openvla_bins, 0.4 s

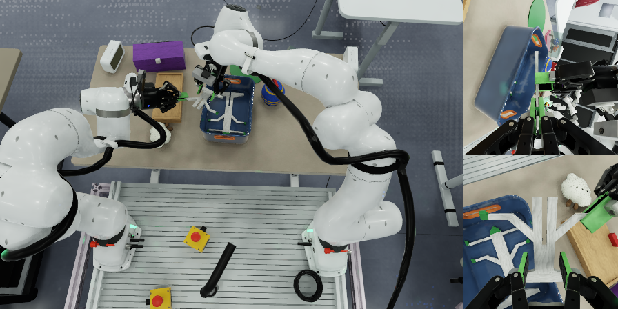R -98 -230 1177, -34 66 67, -89 -46 0, 52. L -176 -214 1135, 84 -15 52, 31 -66 -69, 7. Camera 1149, 2 -39 -92

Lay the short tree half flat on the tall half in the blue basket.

128 128 127 128 128 127 34 128 128 128 128 128 128 0
